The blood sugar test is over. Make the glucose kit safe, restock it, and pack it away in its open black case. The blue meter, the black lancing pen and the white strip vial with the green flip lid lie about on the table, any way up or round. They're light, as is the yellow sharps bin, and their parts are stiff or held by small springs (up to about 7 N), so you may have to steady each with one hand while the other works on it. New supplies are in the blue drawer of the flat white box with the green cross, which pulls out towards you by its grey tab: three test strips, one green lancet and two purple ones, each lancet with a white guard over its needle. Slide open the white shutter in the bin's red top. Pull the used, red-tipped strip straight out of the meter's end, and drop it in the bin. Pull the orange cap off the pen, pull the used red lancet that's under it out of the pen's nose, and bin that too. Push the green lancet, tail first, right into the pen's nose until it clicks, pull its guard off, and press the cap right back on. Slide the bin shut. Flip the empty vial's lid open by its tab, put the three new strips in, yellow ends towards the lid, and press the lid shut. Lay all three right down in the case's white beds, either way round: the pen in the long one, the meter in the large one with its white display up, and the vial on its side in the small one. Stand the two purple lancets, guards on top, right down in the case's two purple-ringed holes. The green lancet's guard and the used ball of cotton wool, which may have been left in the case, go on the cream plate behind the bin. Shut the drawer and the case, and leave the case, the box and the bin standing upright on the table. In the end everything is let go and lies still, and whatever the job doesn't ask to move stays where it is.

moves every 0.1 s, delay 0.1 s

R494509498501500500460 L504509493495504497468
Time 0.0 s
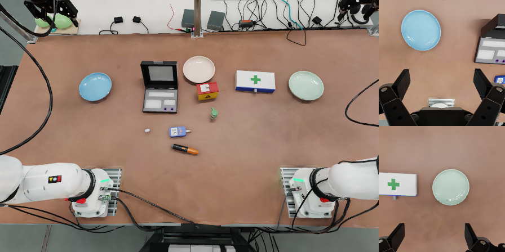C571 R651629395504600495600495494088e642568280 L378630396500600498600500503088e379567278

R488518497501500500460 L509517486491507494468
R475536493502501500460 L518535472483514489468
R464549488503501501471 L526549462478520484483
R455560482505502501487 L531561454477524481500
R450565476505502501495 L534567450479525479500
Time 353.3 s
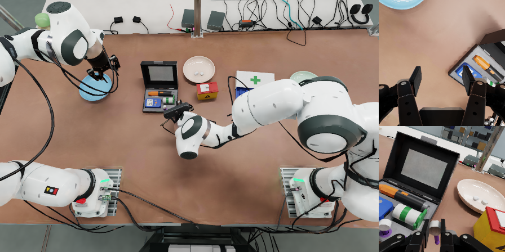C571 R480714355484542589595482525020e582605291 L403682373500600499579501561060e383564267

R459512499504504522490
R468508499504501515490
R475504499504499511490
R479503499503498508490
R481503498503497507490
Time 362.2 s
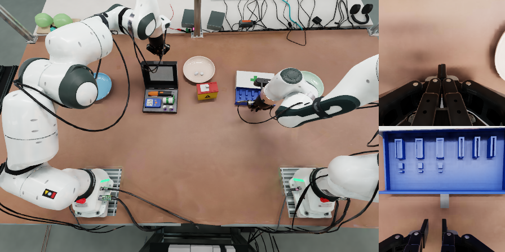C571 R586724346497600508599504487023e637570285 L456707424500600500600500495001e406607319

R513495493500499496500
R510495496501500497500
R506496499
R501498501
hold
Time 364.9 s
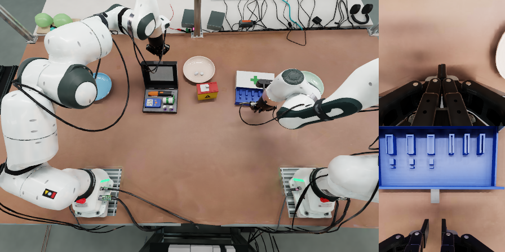C571 R591725345502600509599499488003e637571286 L456707421500600499600500495001e405603316

R498529521499501501493 L499487457
R497523534 L497482450
R497516543 L496480446
R499510549 L495481438
R501505552 L495483434
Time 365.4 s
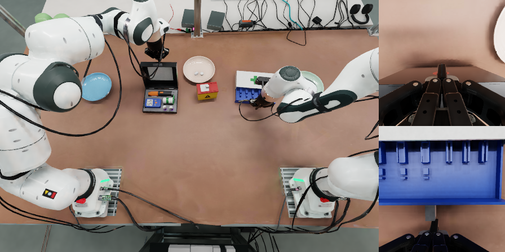C571 R592731356500600508599501486000e640576295 L456700409500600501600500494001e403592308

R503503552 L495489431
R503503551 L495493431
R502503541 L496500431
R501503533 L496506431
R500503519 L497514435500497499500
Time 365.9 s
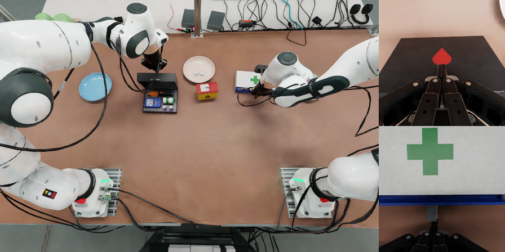C571 R594731373501600508599500487000e643581303 L454698385499600500600501493001e399578294

R499503510 L498520439500497499500
R499501505 L499524447500497499500
R500500504 L500526453500497499500
R499496494 L501526463500497498500
R497492483 L501526470500497498500
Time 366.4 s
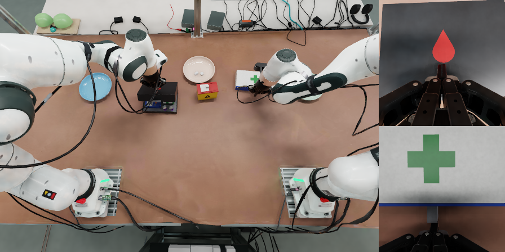C571 R593732374501600508599500487000e643582304 L453707367498600500600502493001e398573287

R496475474501499500540 L502523477500497499500
R496458466501499500540 L503520482500497499500
R500445466501499499540 L505517488501497499500
R507439469502499497540 L506516493501498499500
R512449474502500495540 L507515496
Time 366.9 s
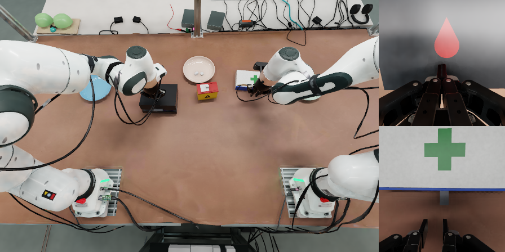C571 R589719368497600507599504488045e643576295 L451716358499600499600501494001e399573286

R514461478502500495531 L507516499
R513478482501500496519 L507516501
R511489485500500497506 L507517502
R510496488 L507514504
R507498490 L507510506
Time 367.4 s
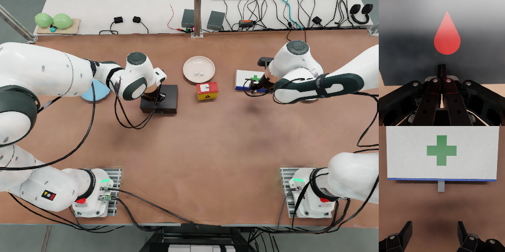C571 R590712366499600508599502488069e640570285 L451719356499600499600500494001e399573287

R506498491 L507508507
R505498491 L507508507
R505497492 L507498504
R504496494 L507488500
R504496497 L507473495
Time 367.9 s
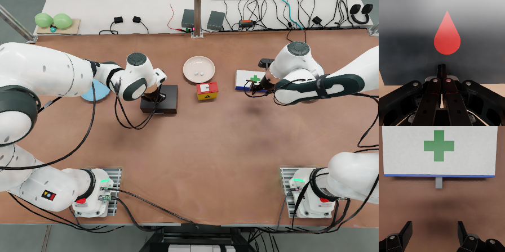C571 R591712364500600507599501488069e640569284 L451719356499600499600500494001e399572285

R502497499 L506459490
L498446484501497500540
L491438480500497500540
R499501501 L469439476500497499540
R498501501 L451444474500498499540
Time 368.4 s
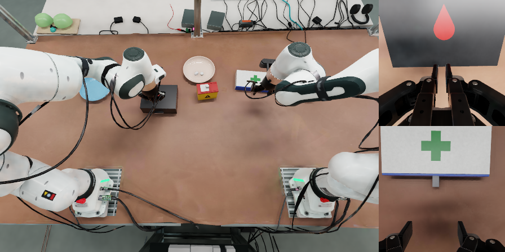C571 R592711363501600509599500488069e639568281 L450704352499600500600501495025e394568274

R498501501 L439452474500499499540
R498501501 L435458476500499499534
R498501501 L444464479500500498522
R498501501 L455469482500500498510
R498501501 L470475487
